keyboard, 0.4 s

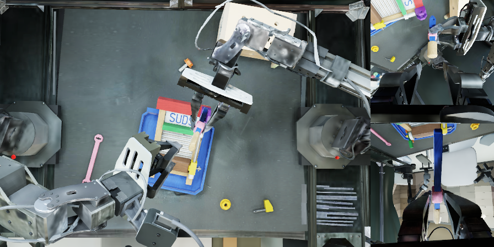R 42 573 19, -33 57 -75, 92 -1 -40, 18. L -12 474 -35, 65 71 26, 32 -57 76, 36. Camera 859, 2 100 5, 100 -2 0

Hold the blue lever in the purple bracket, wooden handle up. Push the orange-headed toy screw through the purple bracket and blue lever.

R> x18 L> d16 f18 w7 l1 x1
